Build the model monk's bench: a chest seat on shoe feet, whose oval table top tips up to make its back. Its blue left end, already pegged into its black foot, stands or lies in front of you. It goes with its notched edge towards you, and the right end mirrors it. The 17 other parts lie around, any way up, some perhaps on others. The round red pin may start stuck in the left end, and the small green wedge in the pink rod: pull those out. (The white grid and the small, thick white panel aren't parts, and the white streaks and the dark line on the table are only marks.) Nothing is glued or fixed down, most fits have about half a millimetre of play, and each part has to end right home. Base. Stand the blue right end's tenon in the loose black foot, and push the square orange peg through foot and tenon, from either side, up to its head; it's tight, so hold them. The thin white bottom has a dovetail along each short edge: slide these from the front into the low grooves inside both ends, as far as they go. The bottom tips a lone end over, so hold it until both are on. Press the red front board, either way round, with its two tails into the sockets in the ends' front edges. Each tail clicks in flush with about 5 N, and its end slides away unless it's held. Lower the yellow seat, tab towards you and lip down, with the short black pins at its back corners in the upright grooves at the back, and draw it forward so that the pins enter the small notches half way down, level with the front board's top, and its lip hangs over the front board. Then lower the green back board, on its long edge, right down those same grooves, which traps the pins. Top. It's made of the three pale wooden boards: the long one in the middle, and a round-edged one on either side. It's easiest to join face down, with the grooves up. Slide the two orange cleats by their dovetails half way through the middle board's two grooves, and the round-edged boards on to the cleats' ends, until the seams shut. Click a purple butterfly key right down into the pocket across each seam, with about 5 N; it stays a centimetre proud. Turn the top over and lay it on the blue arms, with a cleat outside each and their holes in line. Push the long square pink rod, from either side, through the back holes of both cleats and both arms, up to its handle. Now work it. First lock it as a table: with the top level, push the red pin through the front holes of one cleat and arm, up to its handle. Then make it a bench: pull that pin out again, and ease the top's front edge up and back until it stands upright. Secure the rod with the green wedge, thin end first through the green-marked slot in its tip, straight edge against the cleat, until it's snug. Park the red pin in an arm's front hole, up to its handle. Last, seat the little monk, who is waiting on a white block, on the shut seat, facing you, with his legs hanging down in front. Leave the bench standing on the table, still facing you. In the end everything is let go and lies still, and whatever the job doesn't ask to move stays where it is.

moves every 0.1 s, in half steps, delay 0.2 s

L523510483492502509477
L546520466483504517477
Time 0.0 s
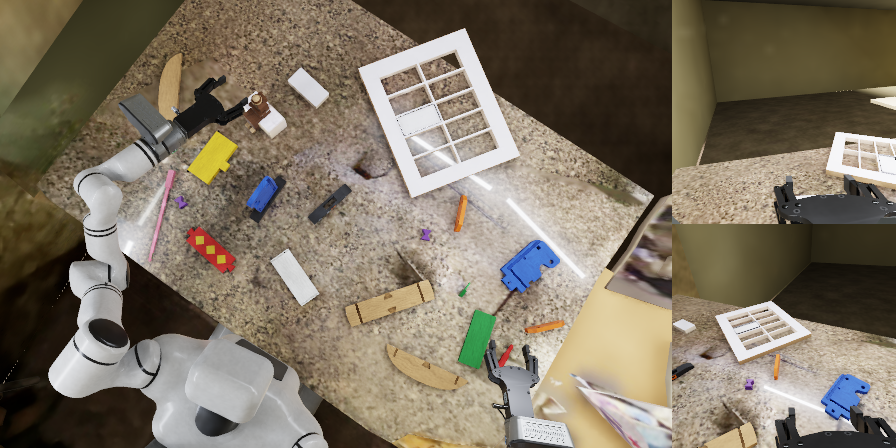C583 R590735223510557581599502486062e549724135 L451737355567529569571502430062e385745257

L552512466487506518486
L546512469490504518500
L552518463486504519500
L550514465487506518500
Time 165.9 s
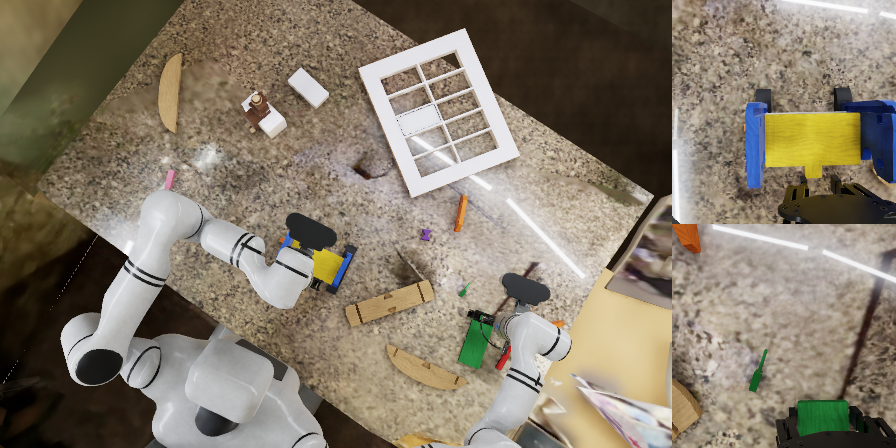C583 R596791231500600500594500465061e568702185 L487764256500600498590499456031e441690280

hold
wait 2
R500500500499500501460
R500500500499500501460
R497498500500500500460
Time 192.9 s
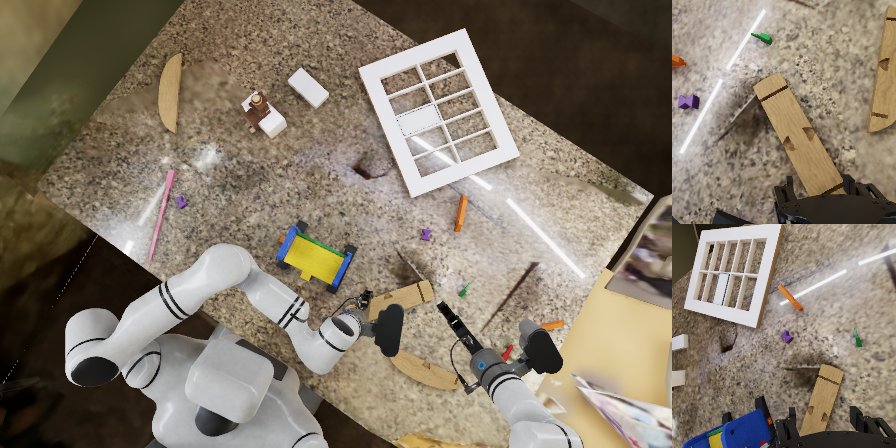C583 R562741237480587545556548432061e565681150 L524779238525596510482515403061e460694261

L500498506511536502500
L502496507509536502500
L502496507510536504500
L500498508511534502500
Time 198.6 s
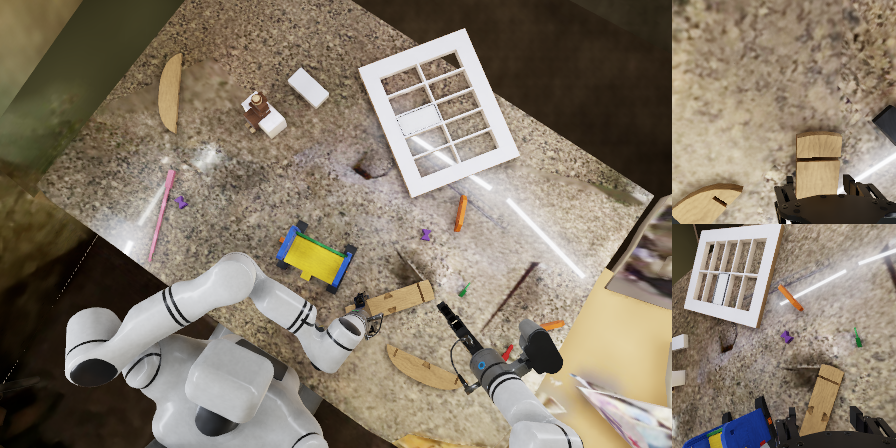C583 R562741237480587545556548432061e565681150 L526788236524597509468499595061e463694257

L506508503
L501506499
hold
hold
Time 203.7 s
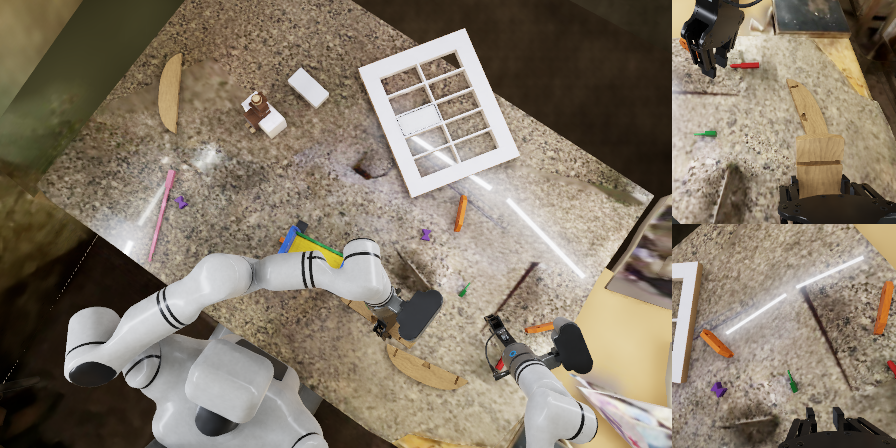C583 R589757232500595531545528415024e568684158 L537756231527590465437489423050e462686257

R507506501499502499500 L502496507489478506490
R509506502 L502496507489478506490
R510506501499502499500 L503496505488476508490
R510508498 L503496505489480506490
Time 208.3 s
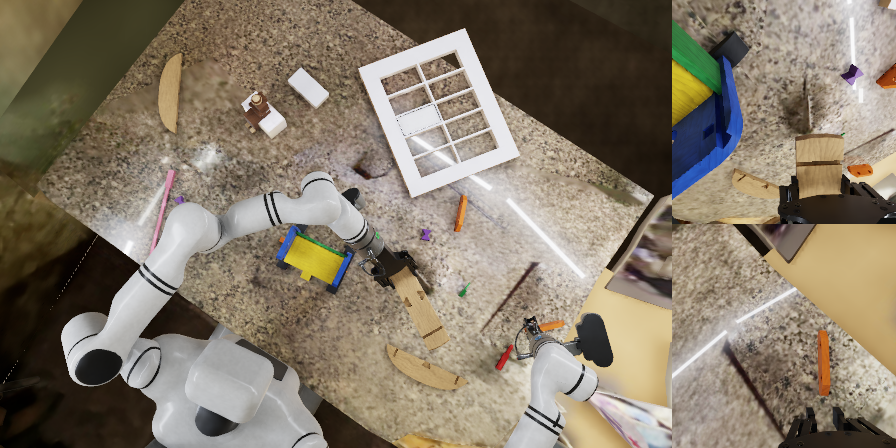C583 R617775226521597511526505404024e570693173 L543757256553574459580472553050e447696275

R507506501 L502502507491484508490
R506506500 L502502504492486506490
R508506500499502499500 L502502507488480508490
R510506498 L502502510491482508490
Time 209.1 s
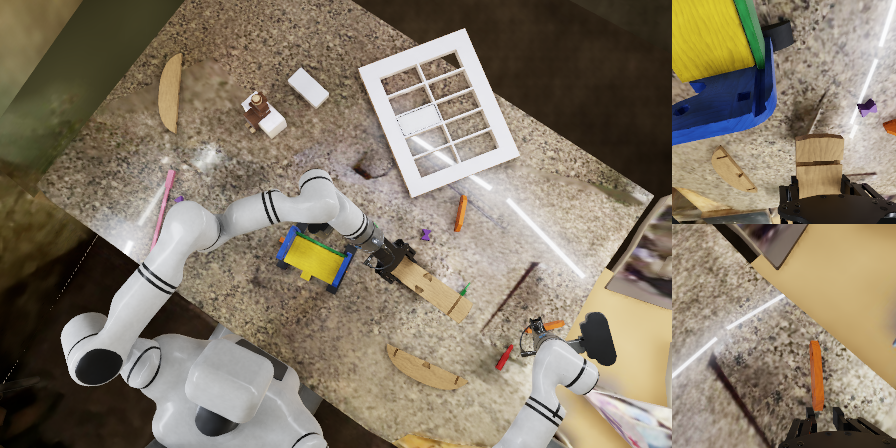C583 R622778224524597507522501403024e570695176 L544758260555575463560496580050e447697276

hold
hold
hold
hold
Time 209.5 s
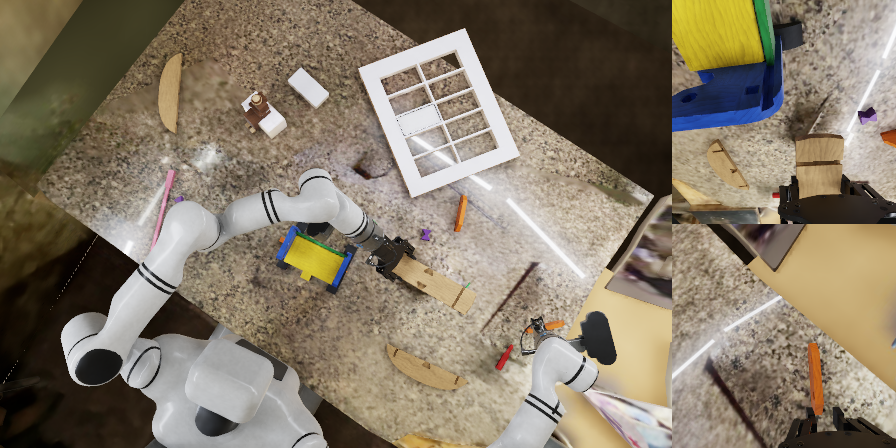C583 R622779224525597506521501402024e570696177 L544758261555575464555500584050e447696276

R501504501
R501510501
R501512501
R501512501
R501514499500498500500
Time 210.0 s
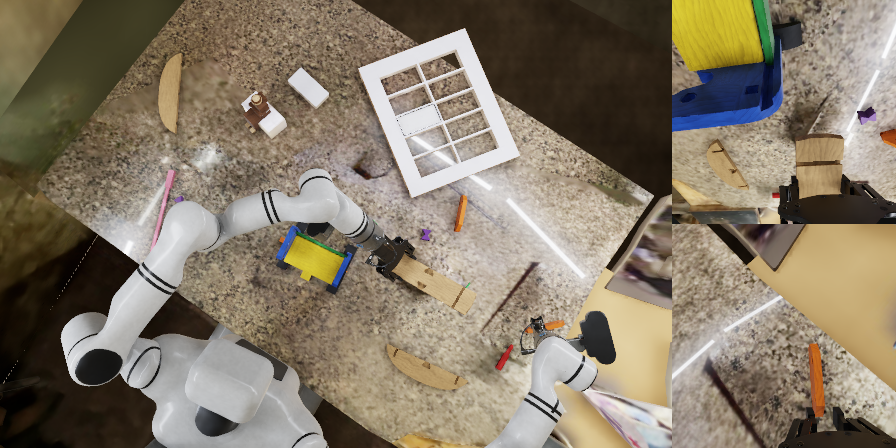C583 R623780225525597506521501402024e570696178 L544758261555575464555500584050e447696276

R501514499
R501514499
R503514500
R501512499
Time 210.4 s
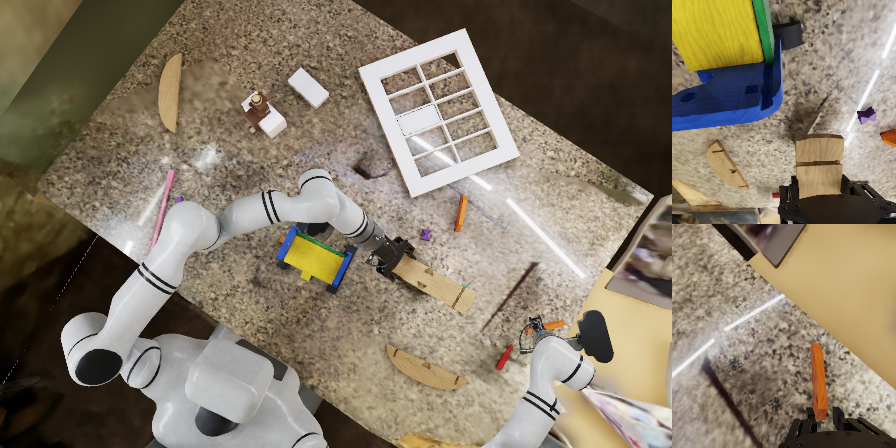C583 R623782225525597506523501403024e570698178 L544758261555575464555500584050e447696276

R500512500
R503514500
R503514500
R503512500
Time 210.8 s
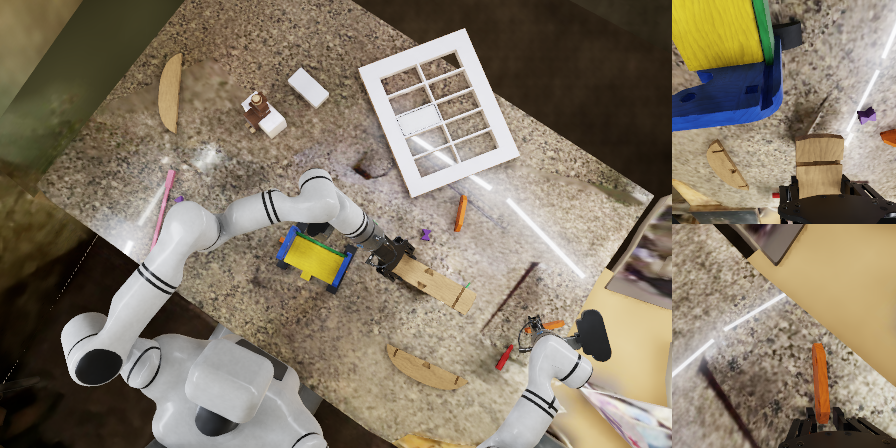C583 R624785225525597506523501403024e569699179 L544758261555575464555500584050e447696276

R503512503
R501510501
R501510501
R503512503
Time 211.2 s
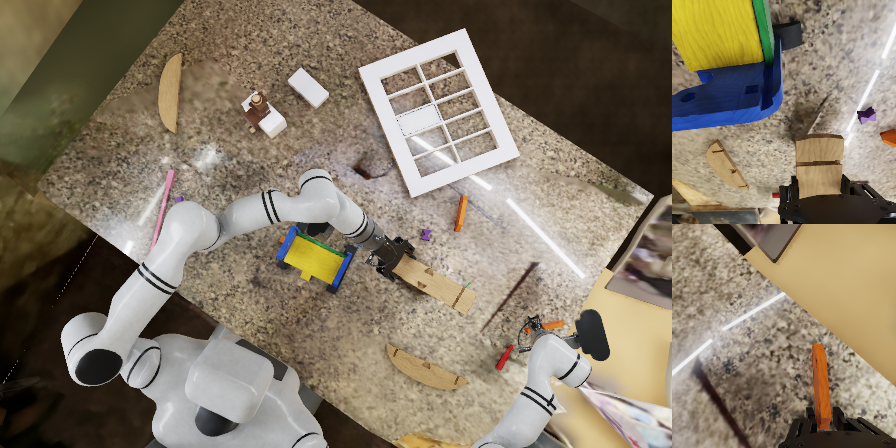C583 R624787225525597506522501403024e569701180 L544758261555575464555500584050e447696276

R501512501
R500506503
hold
hold
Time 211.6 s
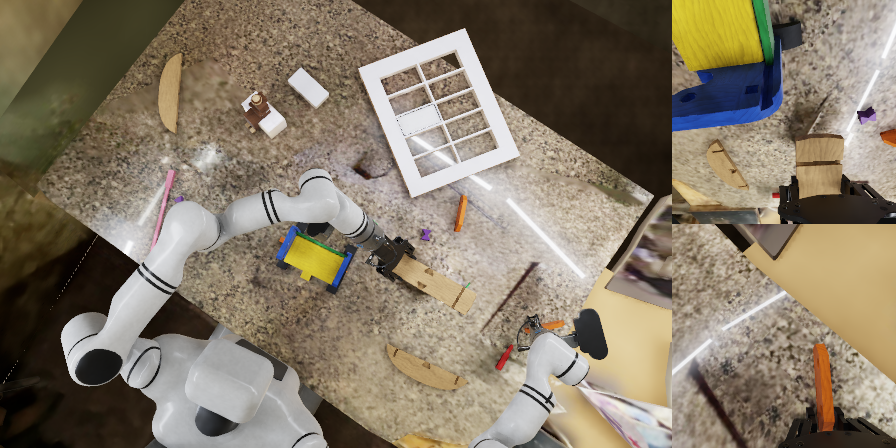C583 R625790225525597506522501403024e569702180 L544758261555575464555500584050e447696276

hold
hold
R500500500500498500476
R500500500500498500476
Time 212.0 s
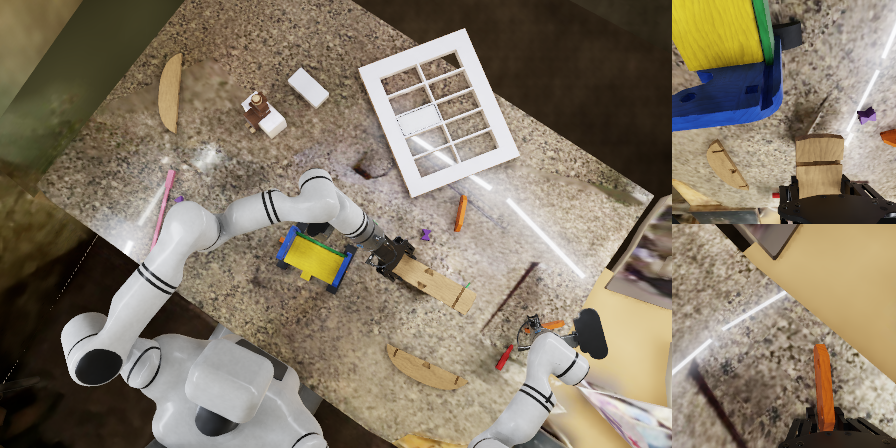C583 R625790225525597506522501403024e569702181 L544758261555575464555500584050e447696276

R500500500500500500488
R499500499500500500491
R499500499500500500491
R501500499500500500491
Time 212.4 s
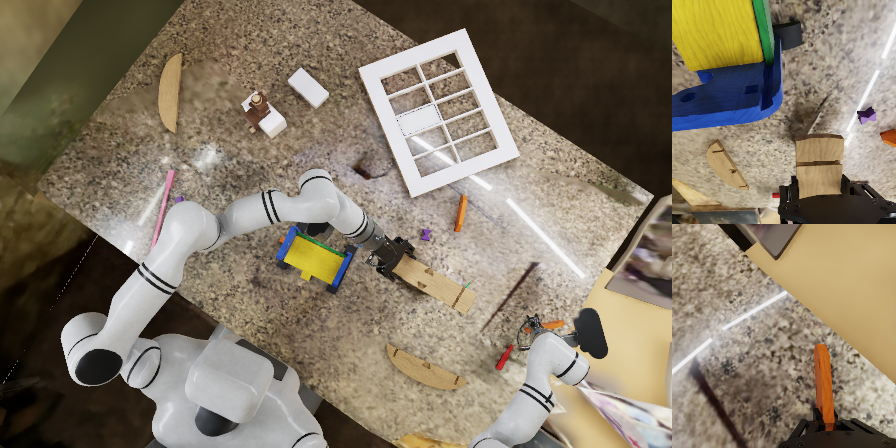C583 R625790225525597506523500403010e569702181 L544758261555575464555500584050e447696276

hold
hold
hold
hold
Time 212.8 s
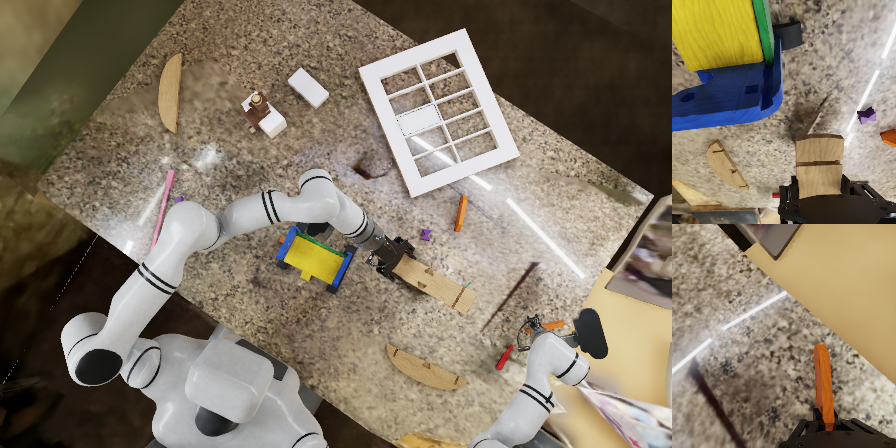C583 R625790225525597506523500403010e569702180 L544758261555575464555500584050e447696276

R499476501
R499452501
R483430498496494496491
R463424494490486493491
R440428486485478492491
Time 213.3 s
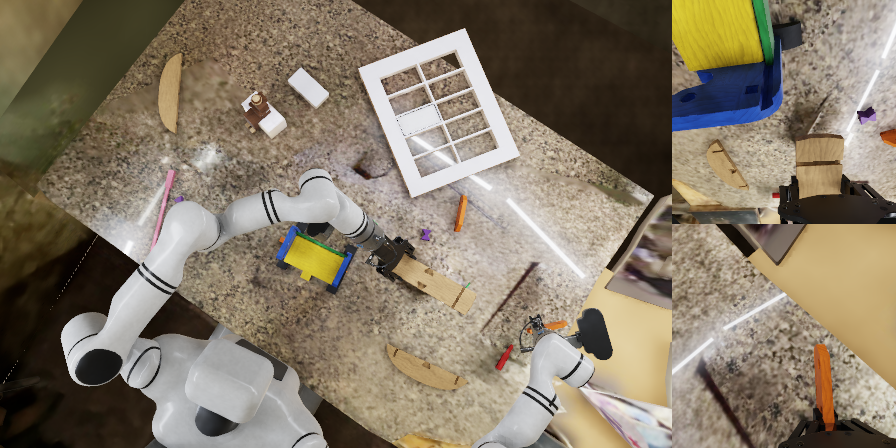C583 R624784225525597506524500403010e569698179 L544758261555576464555500584050e447696276

R427432480483478492491
R431446481484480494491
R440458486488484495491
R441464488491486495491
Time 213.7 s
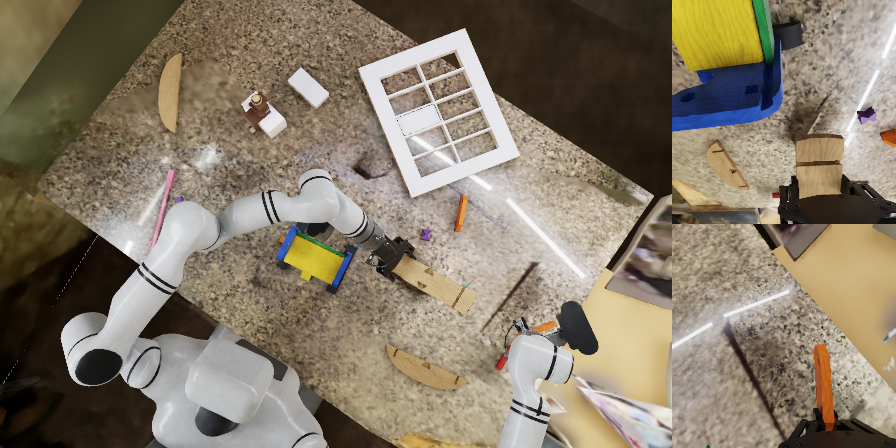C583 R610770223528596500537489408010e570689174 L544758261555576464555500584050e447696276

R440466489491486495491
R438466488491486495491
R440468489493486496491
R441470488493486496491e499492504
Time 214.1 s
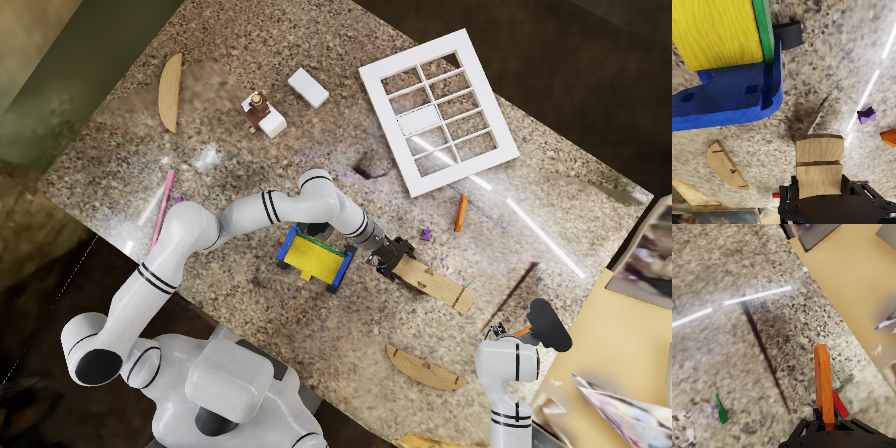C583 R597763221531595497546482413010e569683172 L544758261555576464555500584050e447696276

R438470488491486495491e499494510
R437474487491486495491
R434474490493484496491
R437472489494484495491
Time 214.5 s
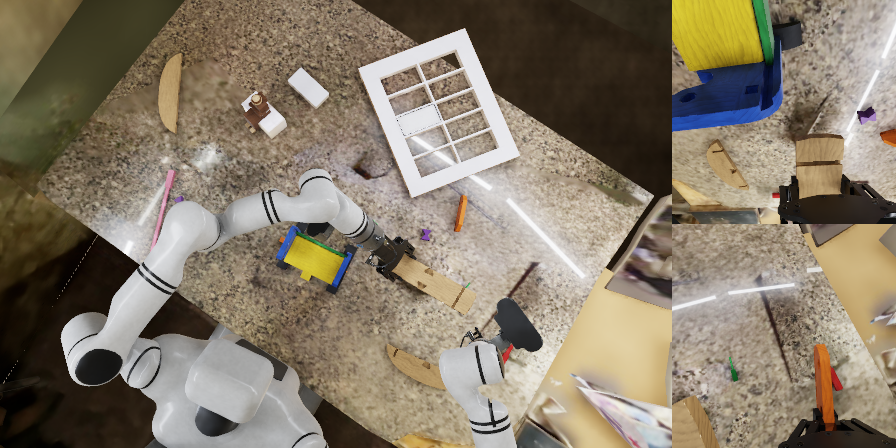C583 R584758219534594495553476419010e569681173 L544758261555576464555500584050e447696276

R439472491493484493491
R439472491493482493491
R434474492493480493491
R437474492494480495491
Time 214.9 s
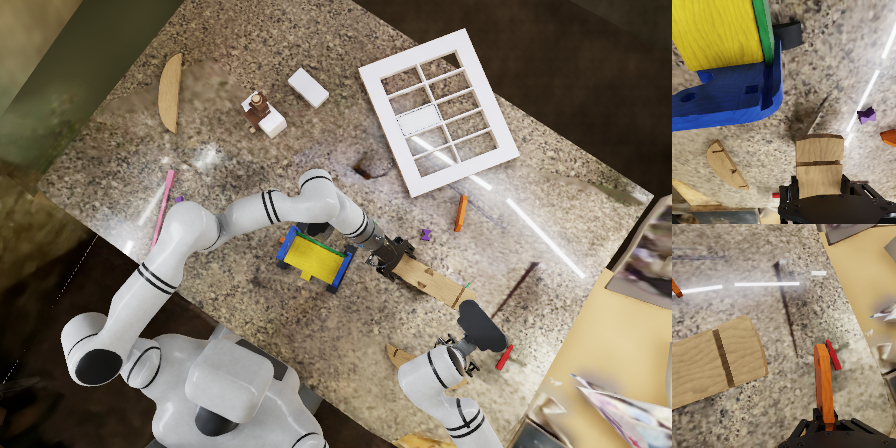C583 R571752216538592494560470426010e567677178 L544758261555576464555500584050e447696276

R441472501493478493491e475460552
R447472506494478492491e468454554
R451474513497480492491
R466482508497486495491
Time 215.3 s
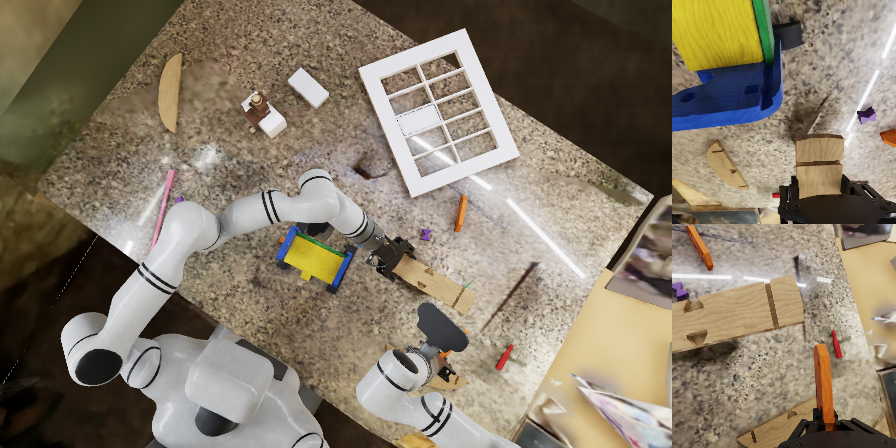C583 R558747215542590494568464436010e564672188 L544758261555576464555500584050e447696276

R480486514497486495491e475472526
R488488519495486493491e474468520
R487488523500486494491
R490490518500490494491
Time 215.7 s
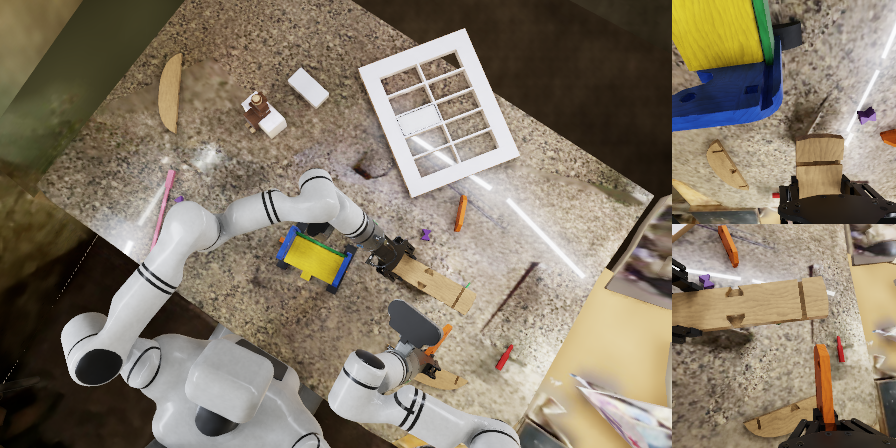C583 R552744217547588496573459445010e559667196 L544758261555576464555500584050e447696276

R495494509500494497491
R502498507e491482495
R508500509e494482489
R509496514
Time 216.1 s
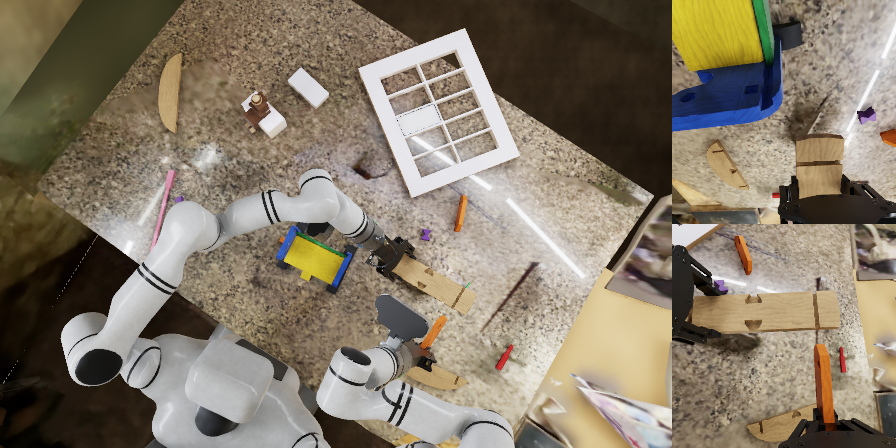C583 R550743220549587499575457450010e556664199 L544758261555576464555500584050e447696276

R509496514
R508498509
R506500503
Re497492497
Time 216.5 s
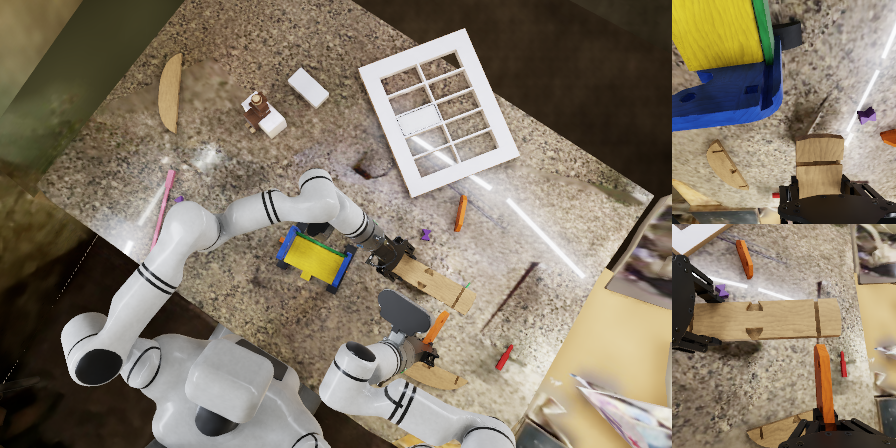C583 R552742223549587499575457450010e555662198 L544758261555576464555500584050e447696276

Re496492499
hold
hold
hold
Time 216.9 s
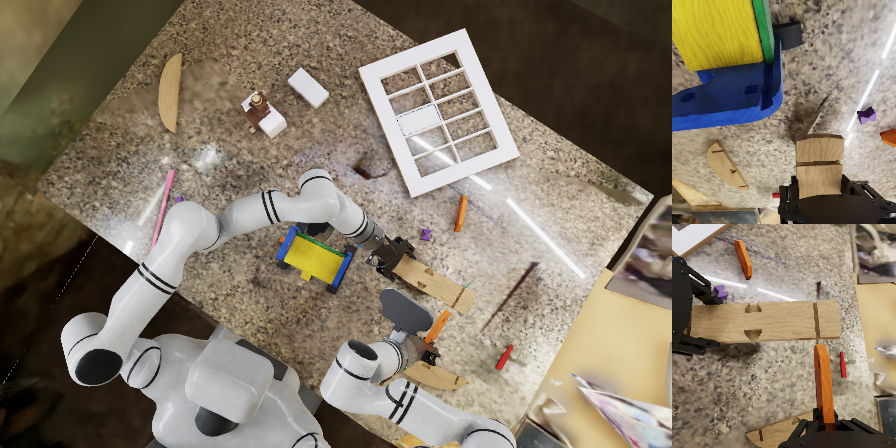C583 R552742223549587499575457450010e555662197 L544758261555576464555500584050e447696276

R504500504499500501508
R507500507
R509500508500500500500
R509500505499498501500
R507500504
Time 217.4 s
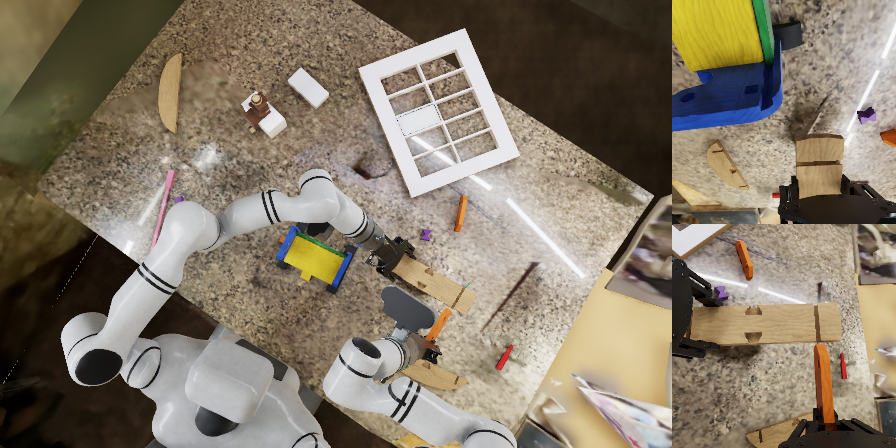C583 R553742224549587499576457451010e555662197 L544758261555576464555500584050e447696276

R503500503
R502500504e495490493
R503500503e495488493
R502498504
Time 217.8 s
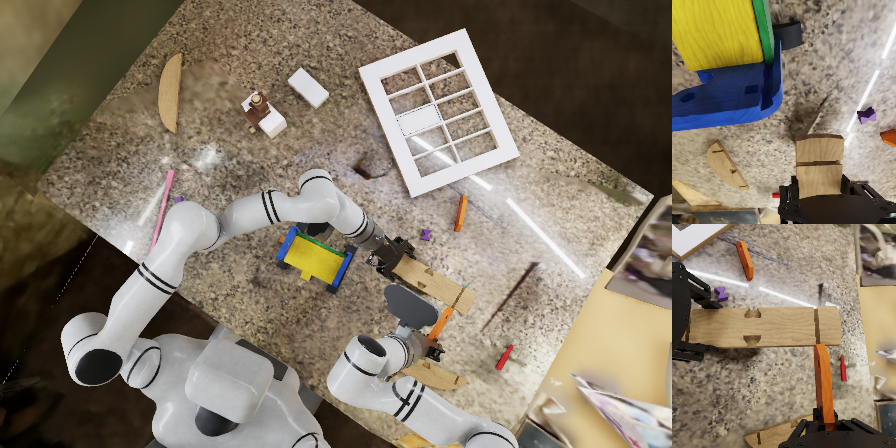C583 R554742224548588498577457452010e556662196 L544758261555576464555500584050e447696276

R502500504
R502500504
R502500504
R503500503
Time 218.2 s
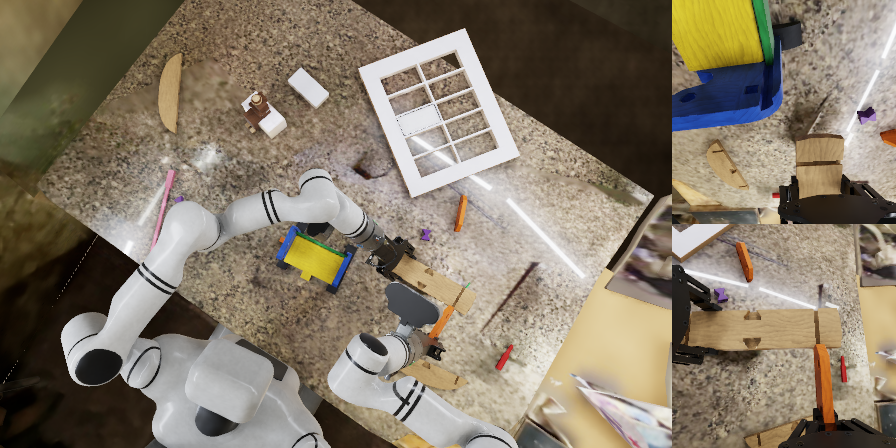C583 R554742225548588498576457452010e555661196 L544758261555576464555500584050e447696276

R504500504
R506500508
R508500512
R506502511
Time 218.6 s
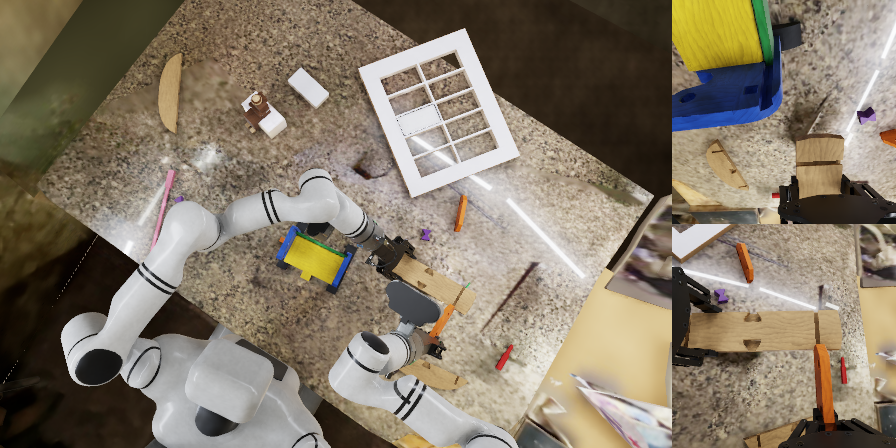C583 R555742226548588498577457452010e555661196 L544758262555576464555500584050e447696276

R506502511
R506502511
R506502508
R506502508
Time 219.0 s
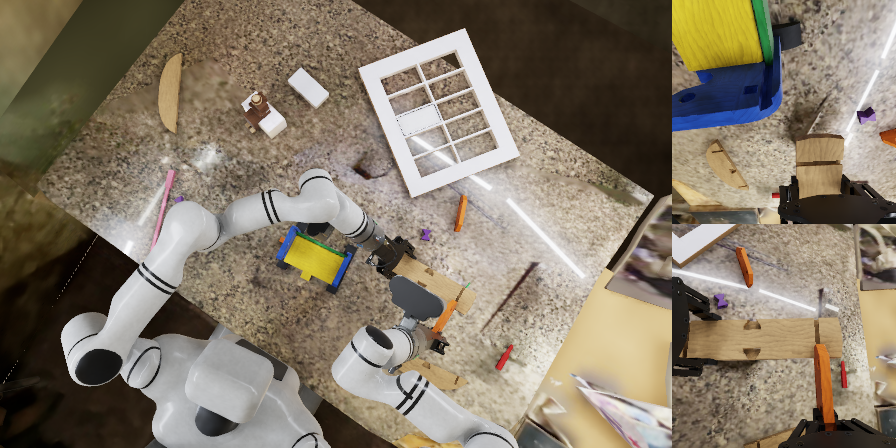C583 R556742228548588499576457452010e555662196 L544758262555576464555500584050e447696276

R506500511
R506500511
R506502511
R508502512
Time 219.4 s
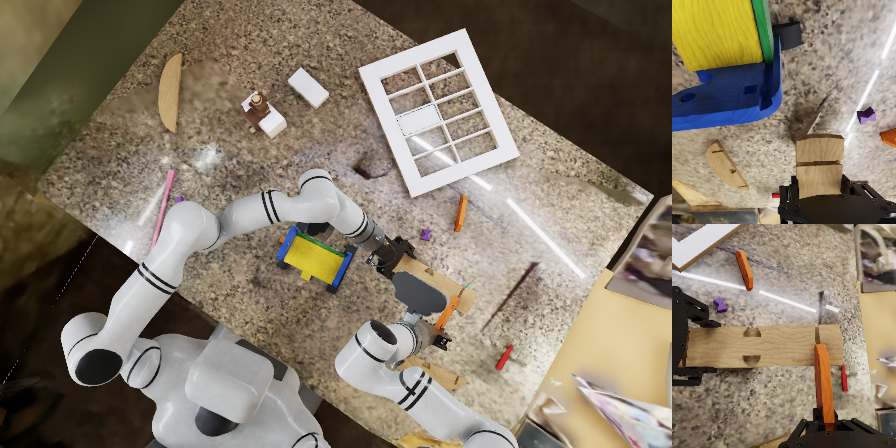C583 R557742230548588498576457452010e556662197 L544758262555576464555500584050e447696276

R506502511
R506502511
R506502511
R508502509
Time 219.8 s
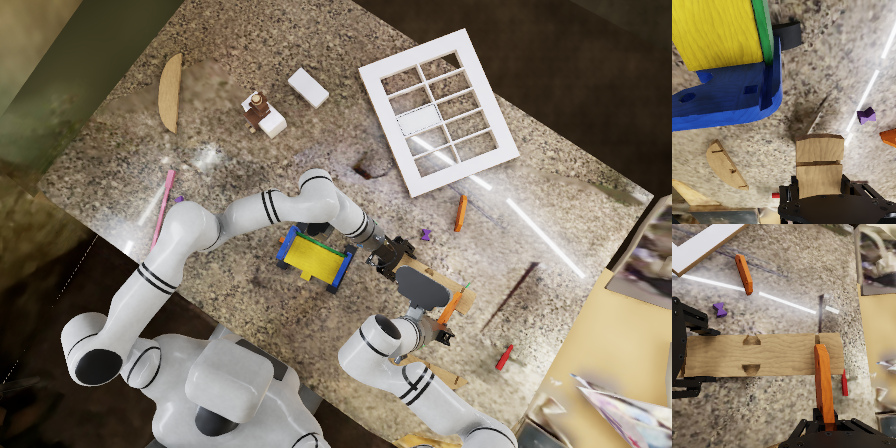C583 R559742232548588498576457452010e556663197 L544758262555576464555500584050e447696276

R506502511
R506502511
R505502510
R506500511
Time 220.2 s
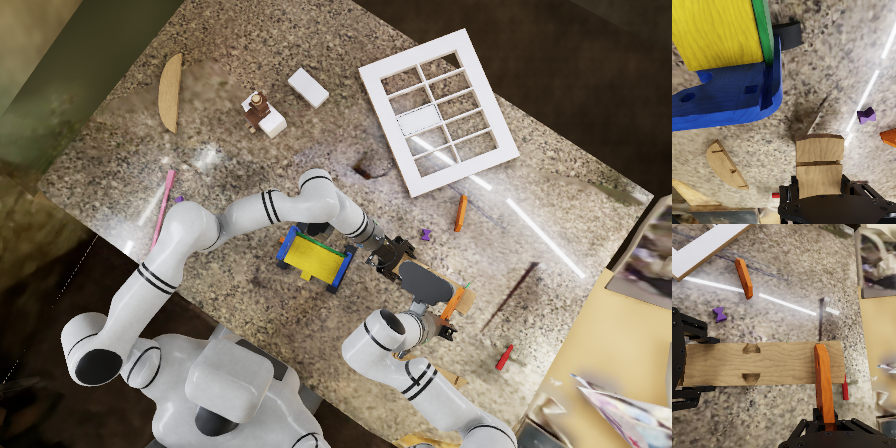C583 R560742234548588499576457452010e556663198 L544758262555576464555500584050e447696276

R508500512
R508500512
R506502511
R506502511
